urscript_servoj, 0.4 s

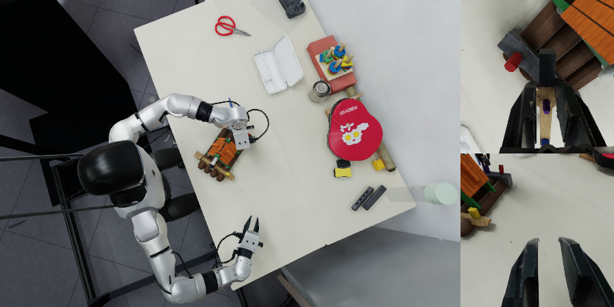R joints -9 -83 28 13 70 -16 53, 293 -249 120, 59 72 -37, 77 -63 0, 18. L joints -97 30 -88 38 -18 29 -76, 367 70 91, 1 -8 -100, -99 17 -2, 15. Camera 240 -160 1040, 7 17 -98, 93 -37 0
servoj([-0.1627, -1.4566, 0.4804, 0.2311, 1.2243, -0.2768, 0.9175]) # right
rq_move(198) # right
servoj([-1.6900, 0.5242, -1.5411, 0.6627, -0.3177, 0.5051, -1.3317]) # left
rq_move(208) # left

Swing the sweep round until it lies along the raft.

rq_move(195) # right
servoj([-1.6818, 0.5548, -1.5634, 0.6629, -0.2910, 0.2815, -1.3531]) # left
rq_move(209) # left
